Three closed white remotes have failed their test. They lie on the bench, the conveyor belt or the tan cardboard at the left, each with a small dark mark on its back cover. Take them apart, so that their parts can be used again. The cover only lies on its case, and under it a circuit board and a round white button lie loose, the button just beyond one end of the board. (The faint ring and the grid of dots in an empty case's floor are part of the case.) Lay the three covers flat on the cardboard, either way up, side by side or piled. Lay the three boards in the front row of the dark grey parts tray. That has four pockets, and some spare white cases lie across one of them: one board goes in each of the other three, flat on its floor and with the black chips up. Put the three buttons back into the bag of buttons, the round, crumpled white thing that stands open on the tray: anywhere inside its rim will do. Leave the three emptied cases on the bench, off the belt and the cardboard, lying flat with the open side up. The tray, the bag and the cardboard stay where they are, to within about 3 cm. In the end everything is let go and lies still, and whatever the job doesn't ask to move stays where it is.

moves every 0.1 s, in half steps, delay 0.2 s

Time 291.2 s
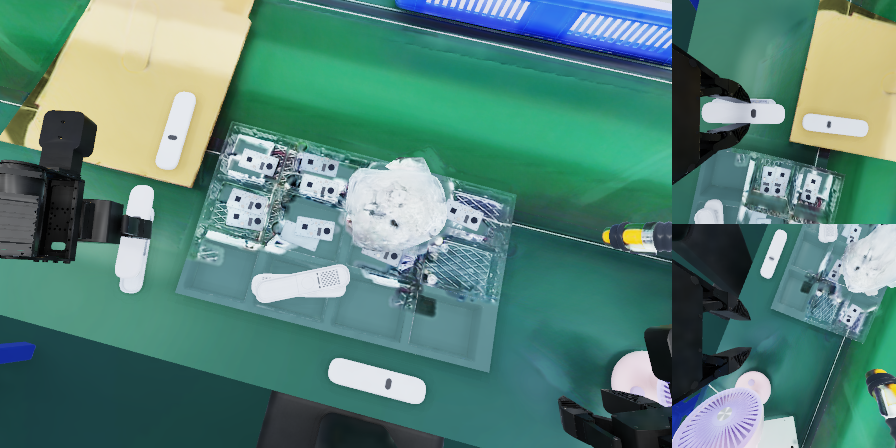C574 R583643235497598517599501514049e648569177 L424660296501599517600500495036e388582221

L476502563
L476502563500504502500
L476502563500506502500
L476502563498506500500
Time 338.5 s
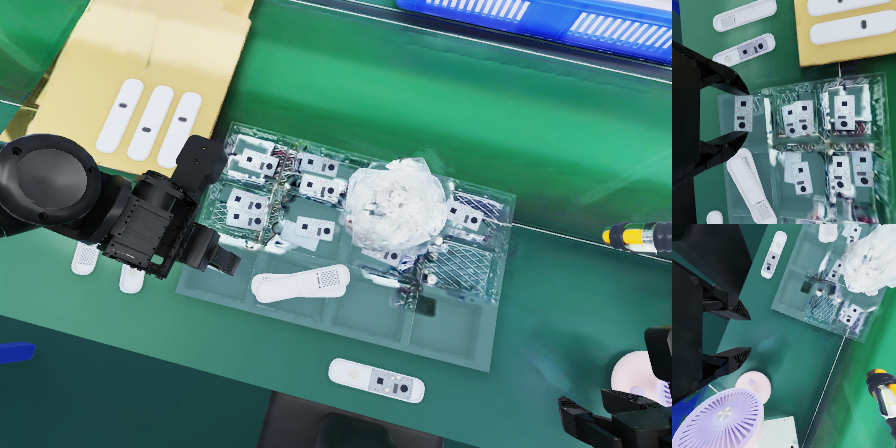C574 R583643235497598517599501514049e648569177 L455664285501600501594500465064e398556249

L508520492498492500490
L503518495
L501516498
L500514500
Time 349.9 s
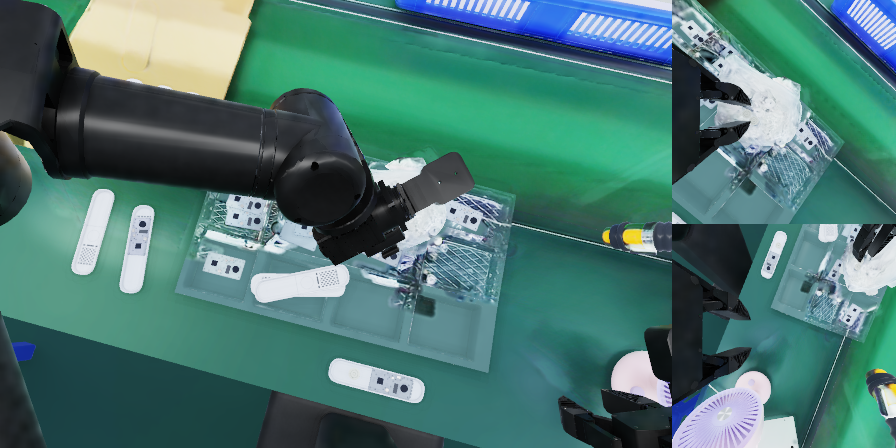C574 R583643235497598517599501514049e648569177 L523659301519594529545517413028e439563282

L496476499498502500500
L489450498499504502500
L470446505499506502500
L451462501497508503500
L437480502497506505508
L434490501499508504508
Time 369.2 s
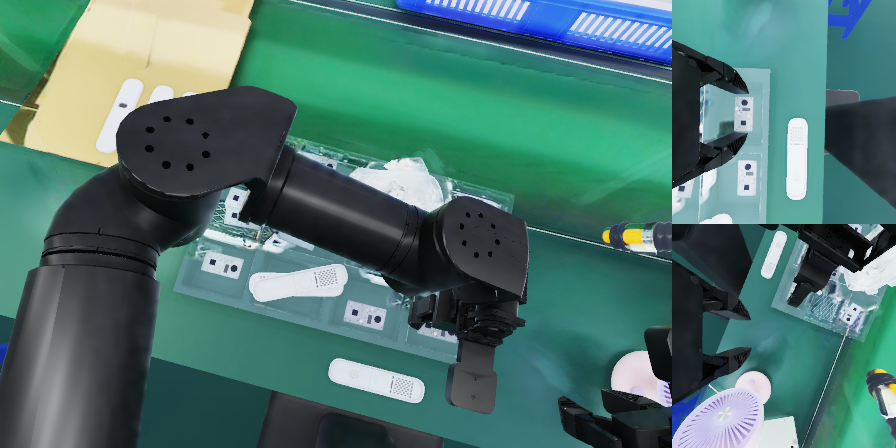C574 R583643235497598517599501514049e648569177 L546673258497599486403500523069e469581284

L466454477501502498492
L451470466500502498477
L449480465500502498481
L444488464500502498472
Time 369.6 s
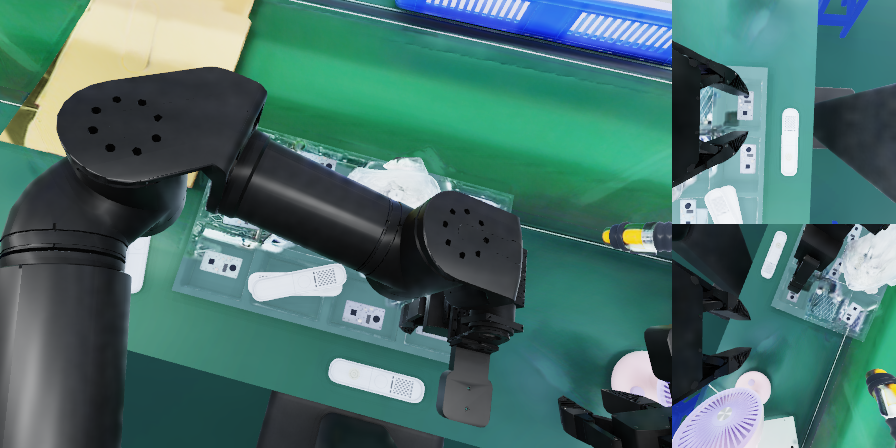C574 R583643235497598517599501514049e648569177 L540664256496599486403500523061e463577285

L442490464501502498480
L442492464501502498487
L444494464500502498495
L470496476
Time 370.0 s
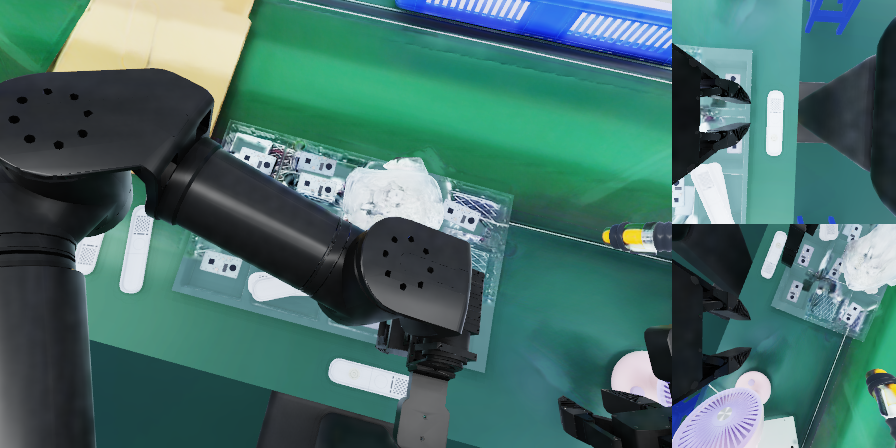C574 R583643235497598517599501514049e648569177 L529662250497599487403500523035e453575285

L475498481
L471498480
L468500479
L482498484
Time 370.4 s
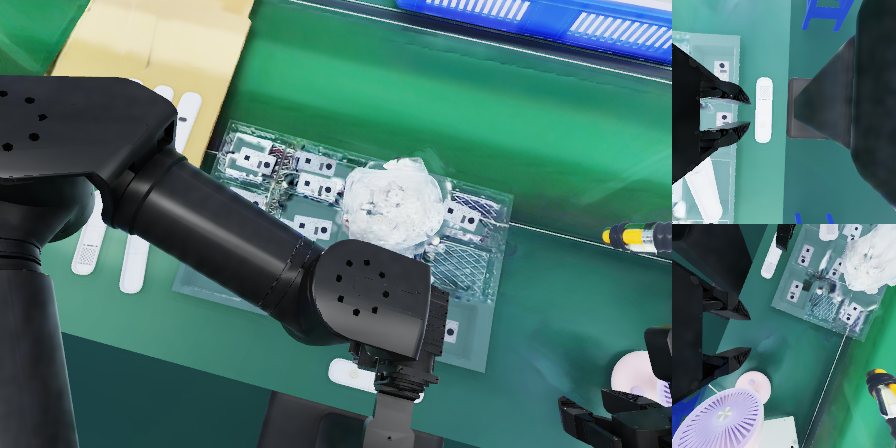C574 R583643235497598517599501514049e648569177 L519662245497599487403500523030e445574283

L487502489
L489506490
L491508490
L493506489
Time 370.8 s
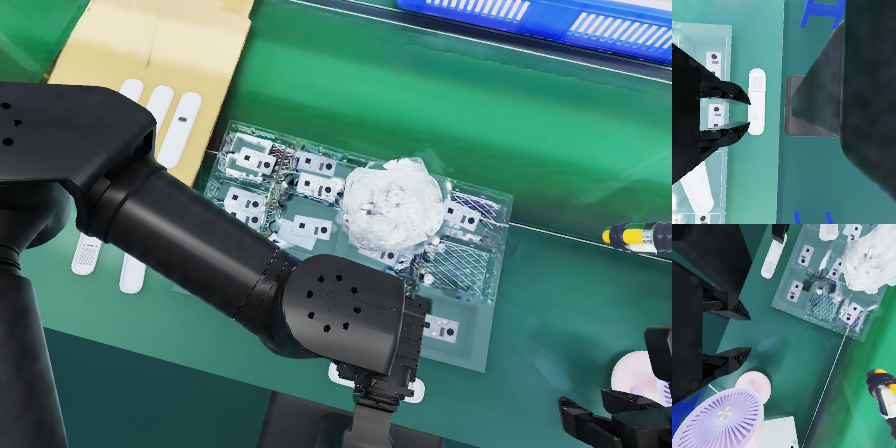C574 R583643235497598517599501514049e648569177 L514663243497599487403500523030e441575282

L494506491
L494504491
L494504491
L496504491
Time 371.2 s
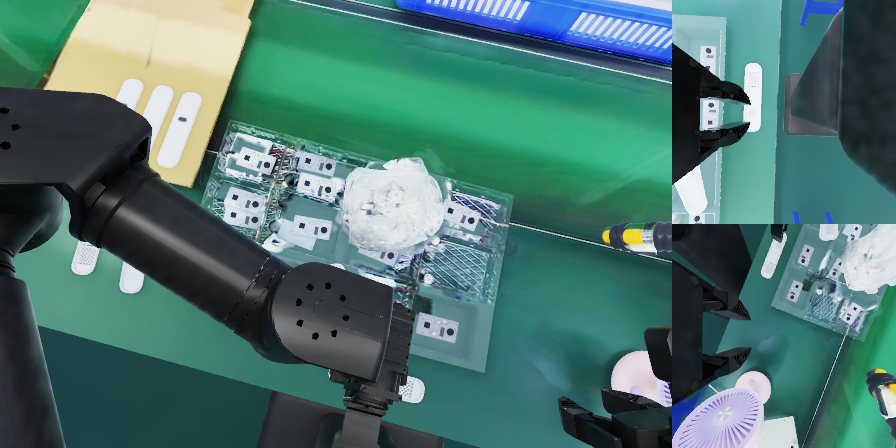C574 R583643235497598517599501514049e648569177 L512665241497599487403500523030e439575282

L501500494
L503498495
L503496497
L503496497
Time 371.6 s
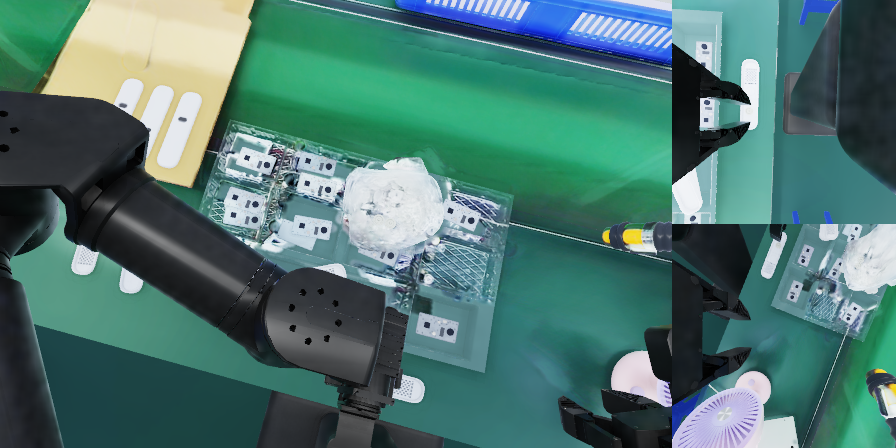C574 R583643235497598517599501514049e648569177 L511666241497599487403500523030e438576281

L505496497
L505498497
L504498499
L504498499
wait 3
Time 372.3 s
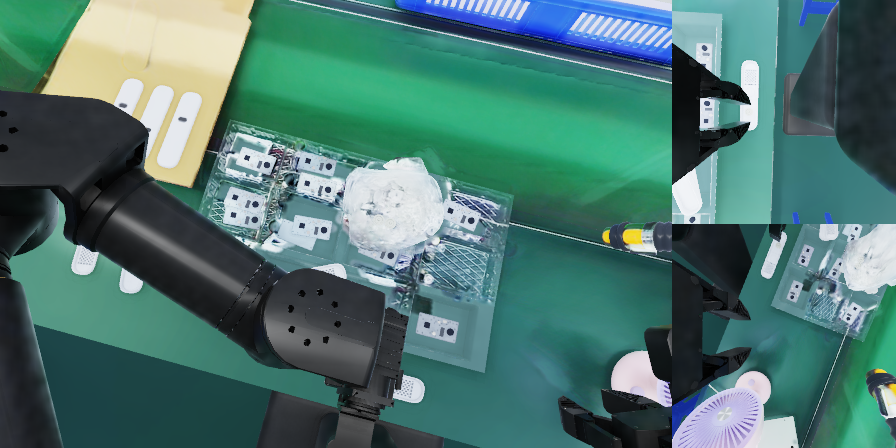C574 R583643235497598517599501514049e648569177 L511666240497599487403500523030e438576281

hold
L502520501
L503540503
L499542502
L496534501
L498518500500502502476
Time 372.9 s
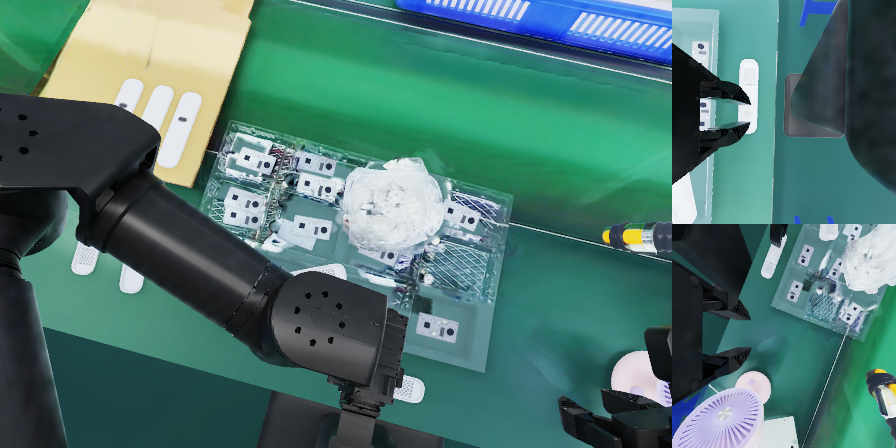C574 R583643235497598517599501514049e648569177 L512670241498599487403501524030e440578282

L498508499499502502476
L498502500500500500483
L498504500500498500490
L498504500500498500490
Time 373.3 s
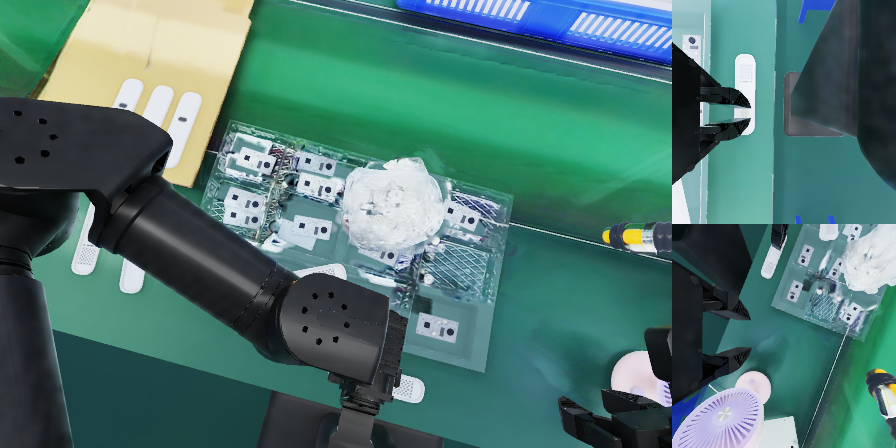C574 R583643235497598517599501514049e648569177 L512673241497599487403500525017e441579282

L498504500500500502490
L498492500
L498480500
L499452502
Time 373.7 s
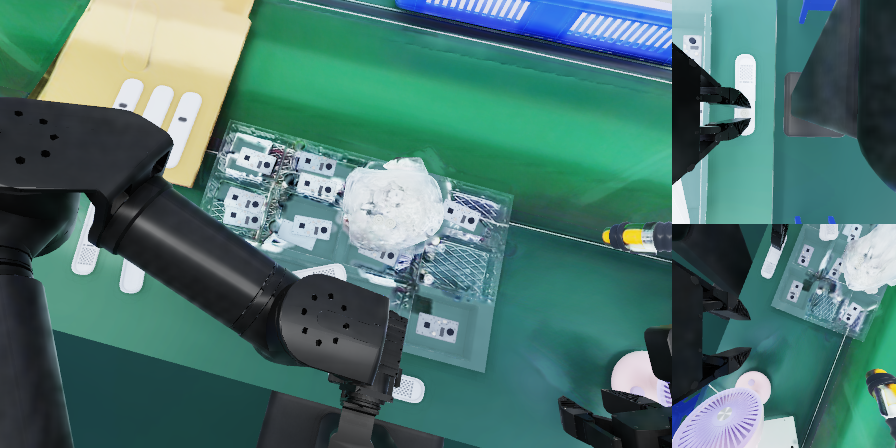C574 R583643235497598517599501514049e648569177 L512673241497599487403500524017e441579282

L499432502
L503454503
L503486503
hold
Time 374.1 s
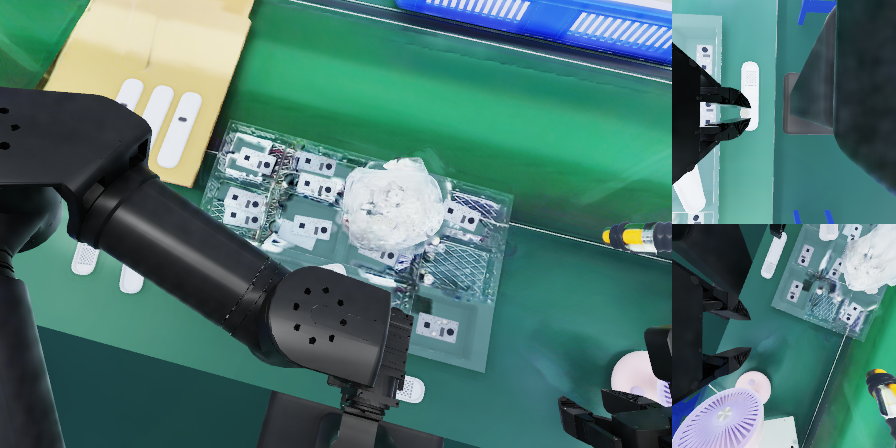C574 R583643235497598517599501514049e648569177 L512664241496599487403500524017e439575282

hold
L506494525501496498490
L515488548505494497490
L524486566509492496490
L524486568509494496490
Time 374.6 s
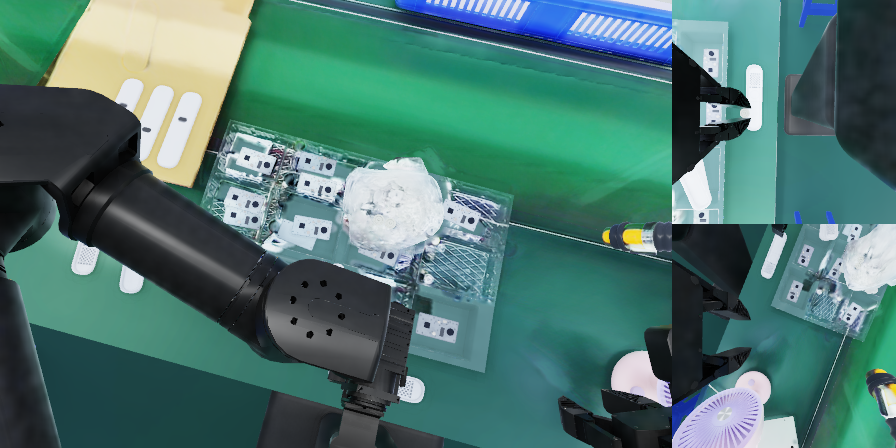C574 R583643235497598517599501514049e648569177 L513662243498599488403501523017e438574282

L525486570509494496490
L525486572509492494490
L525486572509492494490
L523486571509494496490
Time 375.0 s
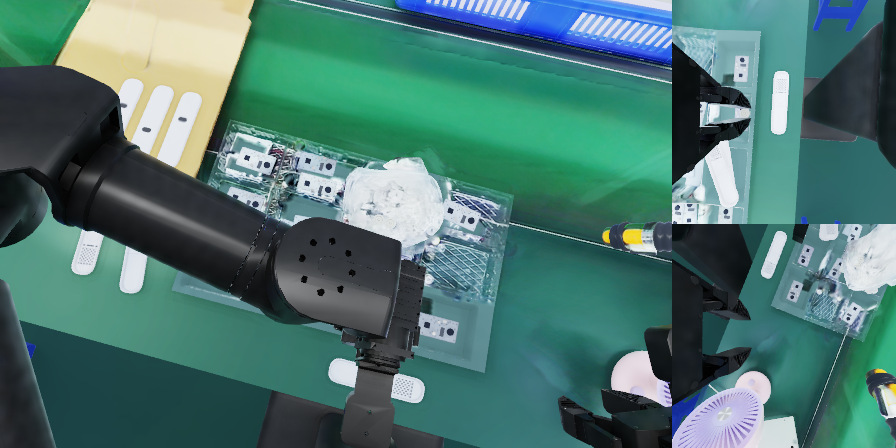C574 R583643235497598517599501514049e648569177 L518659257501600494402502520017e438571282

L525484570509494496490
L527484570509494494490
L527486570509494494490
L525486570509494496490e515478505
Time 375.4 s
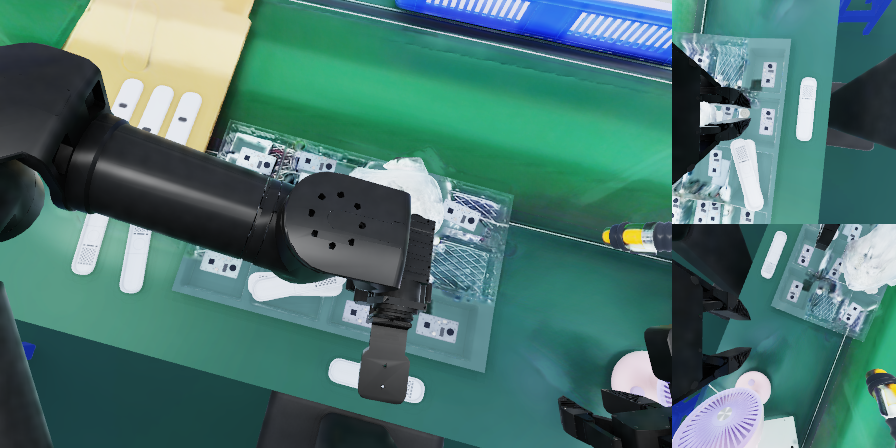C574 R583643235497598517599501514049e648569177 L522657271505600500401505515017e438568282

L525486570509494496490e517478504
L522488569509494496490
L514496542505496497490
L513498536505496497490
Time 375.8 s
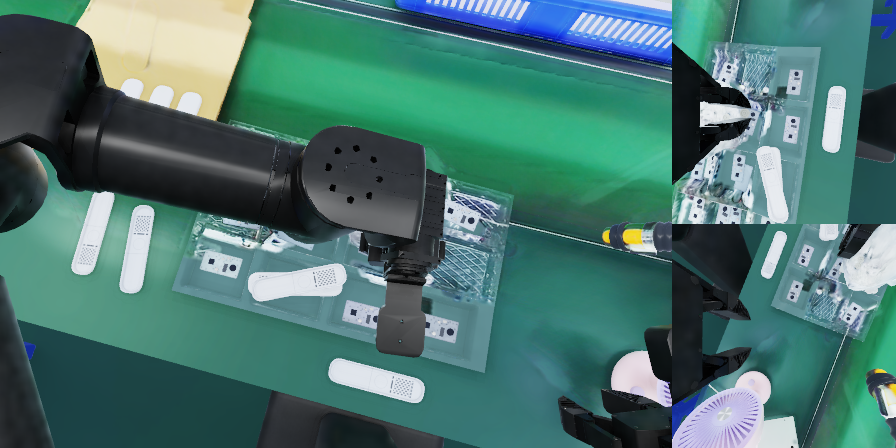C574 R583643235497598517599501514049e648569177 L527654285508599506401508512017e441565282

L515500540505496497490
L515502540506496499490
L510502526
L506510515502498500490
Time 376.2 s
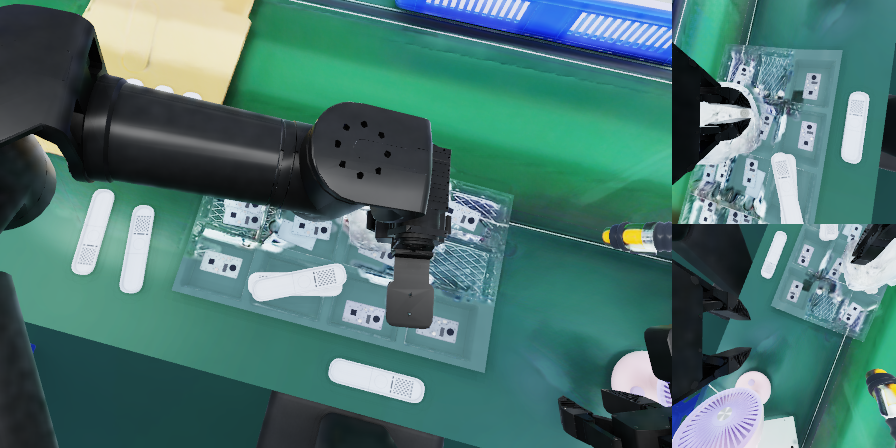C574 R583643235497598517599501514049e648569177 L530654292510599510401509509017e442565283

L505516511
L502520508501500498490
L502516508
L499514506
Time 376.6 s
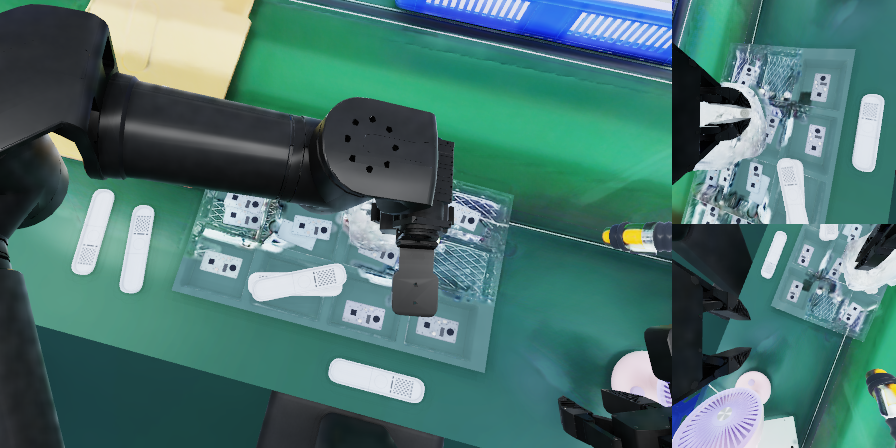C574 R583643235497598517599501514049e648569177 L532656296511599512401510508017e444566283

L499514506502498500490
L501512504
L500510498
L500508500
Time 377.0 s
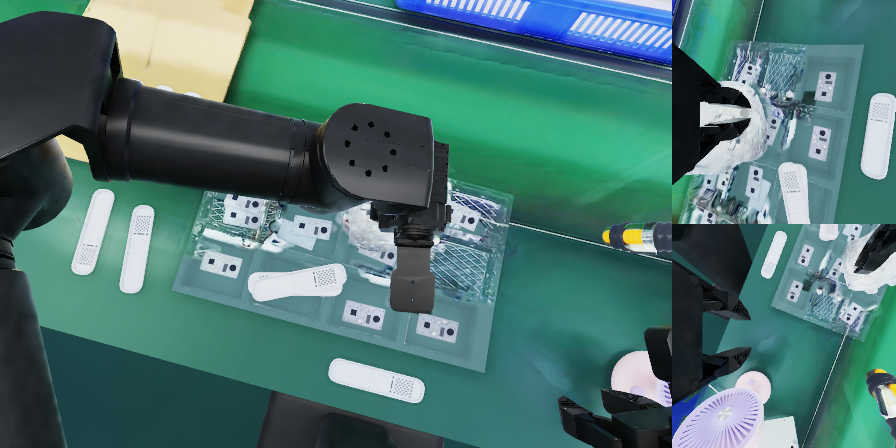C574 R583643235497598517599501514049e648569177 L532658298512598514401511508017e445567283

L500506500500500500514
L500502500500500500512
L500502500500500500510
hold
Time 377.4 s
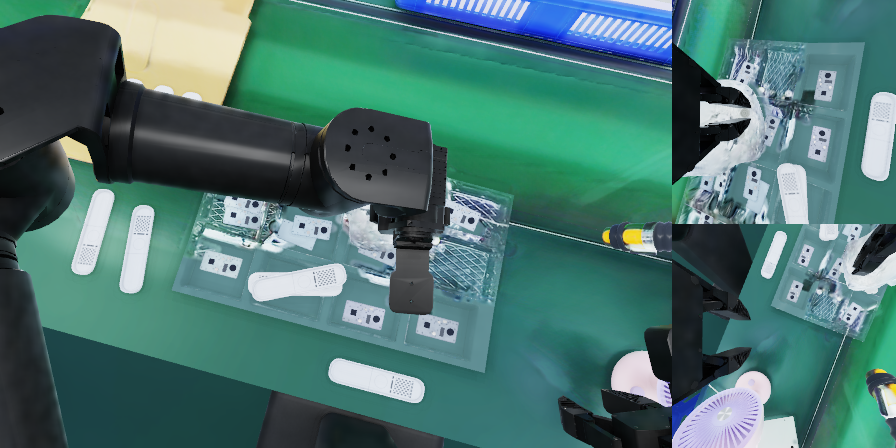C574 R583643235497598517599501514049e648569177 L532659297512598514401511508021e445568283

hold
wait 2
L500474502
L500448502
L502416501
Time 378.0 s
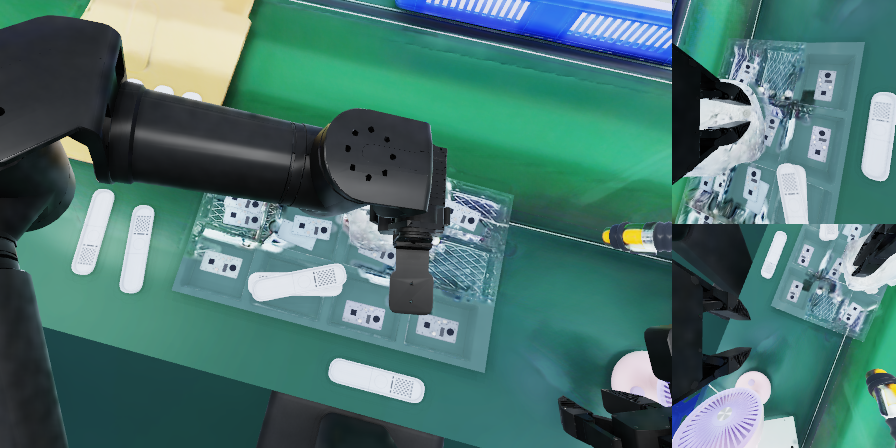C574 R583643235497598517599501514049e648569177 L532659297511598513401510508028e444567283

L500400500
L503390503
L503392503
L502434501
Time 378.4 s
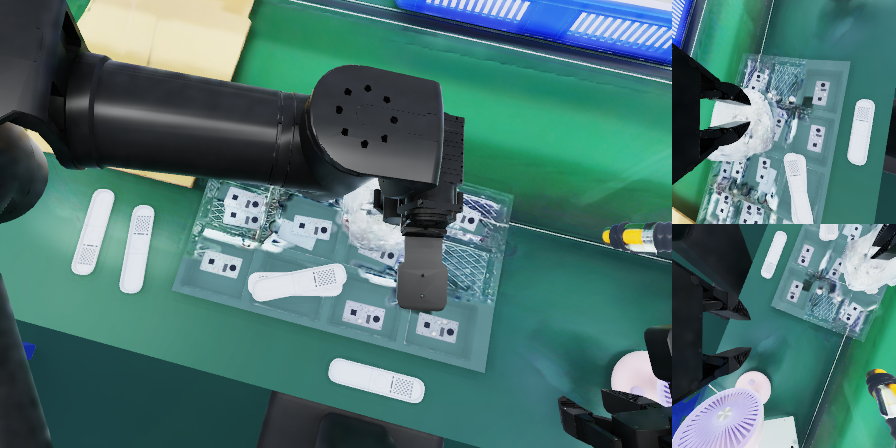C574 R583643235497598517599501514049e648569177 L532643297511599513401510507028e442561282

L500476502e499482496
hold
hold
hold
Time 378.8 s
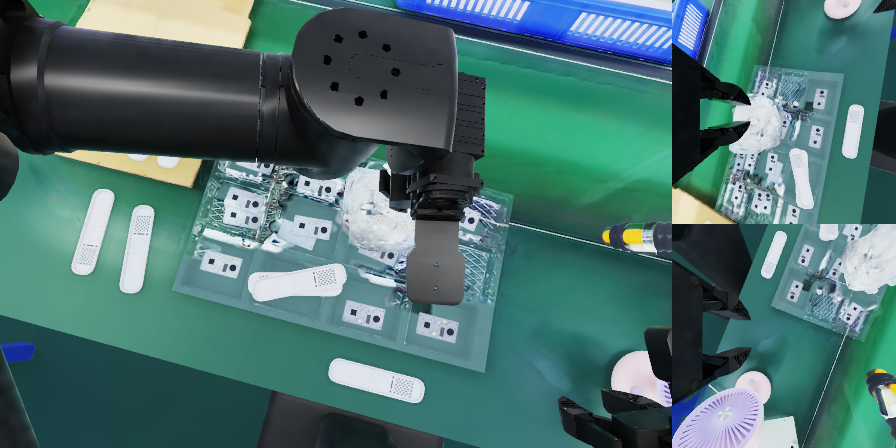C574 R583643235497598517599501514049e648569177 L532632298512598514401511507028e441555281

hold
hold
hold
hold
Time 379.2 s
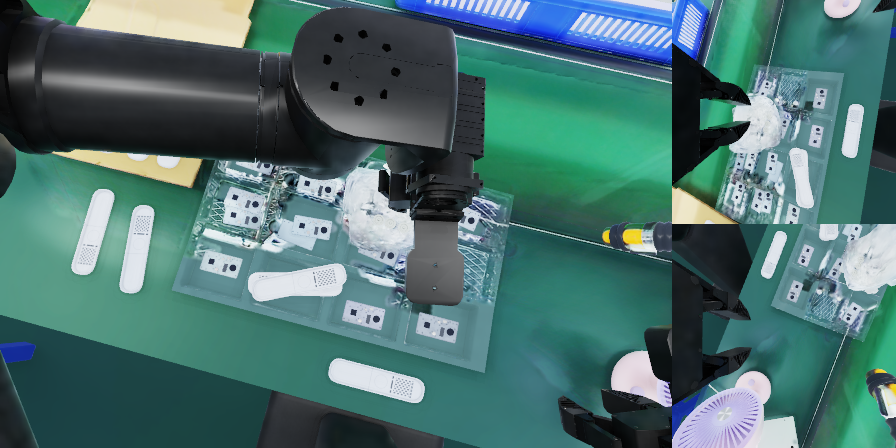C574 R583643235497598517599501514049e648569177 L532632297512598514401511508028e441555281

hold
hold
hold
hold
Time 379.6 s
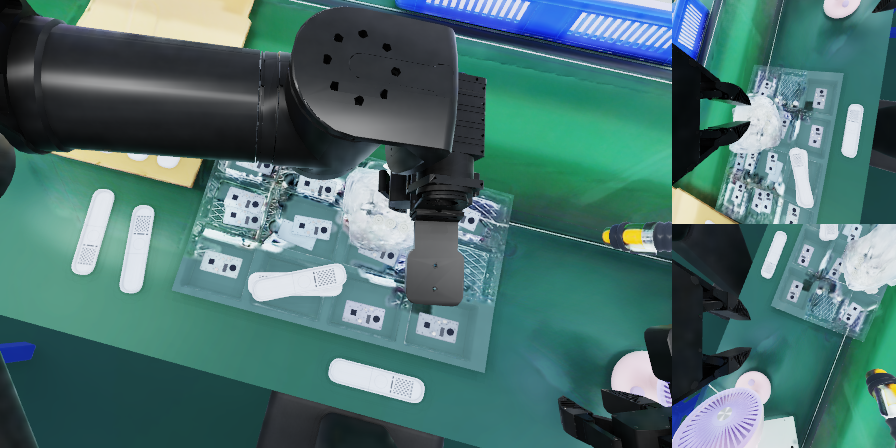C574 R583643235497598517599501514049e648569177 L532632297512598514401511508028e441555281

hold
hold
hold
hold
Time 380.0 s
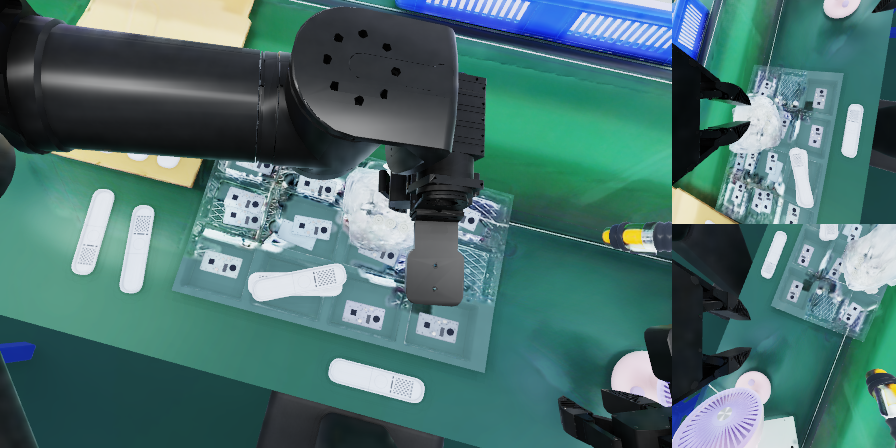C574 R583643235497598517599501514049e648569177 L532632297512598514401511508028e441555281

hold
hold
hold
hold
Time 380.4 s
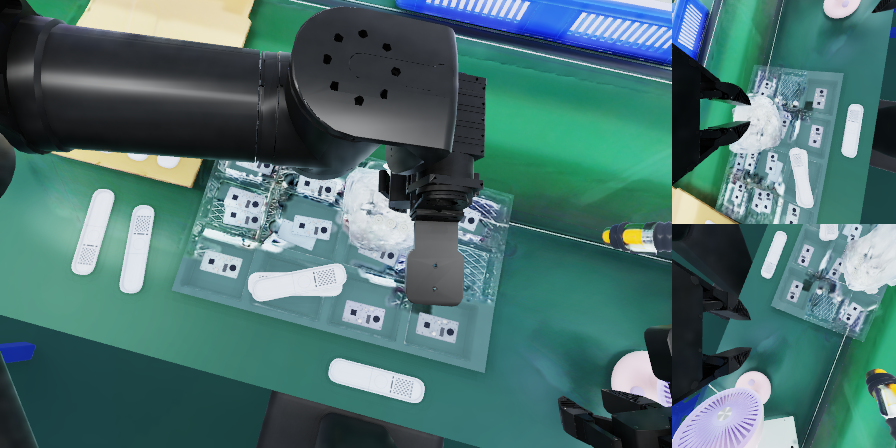C574 R583643235497598517599501514049e648569177 L532632297512598514401511508028e441555281

done
